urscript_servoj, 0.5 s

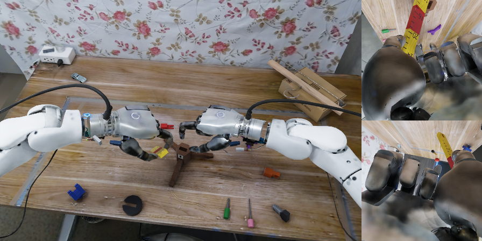R joints -26 -57 -42 -94 -28 47 1, 466 -28 212, -21 70 -68, -61 -64 -47, 30, tips 30 -139 245, 30 -178 244, 29 -143 144, 51 -138 138, 63 -148 117. L joints 43 59 19 -119 25 -31 -32, 417 44 235, 2 -30 -95, 66 -71 24, 23, tips -41 153 228, -42 188 229, -14 157 133, 6 159 130, 23 168 117. Camera 36 -36 891, 60 4 -80, 6 -100 0
servoj([-0.4547, -1.0017, -0.7353, -1.6371, -0.4934, 0.8258, 0.0124]) # right
rq_move(175) # right
set_thumb([0.030, -0.139, 0.245]) # right
set_index([0.030, -0.178, 0.244]) # right
set_middle([0.029, -0.143, 0.144]) # right
set_ring([0.051, -0.138, 0.138]) # right
set_little([0.063, -0.148, 0.117]) # right
servoj([0.7502, 1.0235, 0.3370, -2.0847, 0.4365, -0.5477, -0.5626]) # left
rq_move(193) # left
set_thumb([-0.041, 0.153, 0.228]) # left
set_index([-0.042, 0.188, 0.229]) # left
set_middle([-0.014, 0.157, 0.133]) # left
set_ring([0.006, 0.159, 0.130]) # left
set_little([0.023, 0.168, 0.117]) # left

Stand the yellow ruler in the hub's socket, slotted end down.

rq_move(168) # right
set_thumb([0.031, -0.139, 0.245]) # right
servoj([0.5987, 0.8773, 0.4701, -1.9659, 0.4286, -0.6461, -0.5467]) # left
rq_move(255) # left
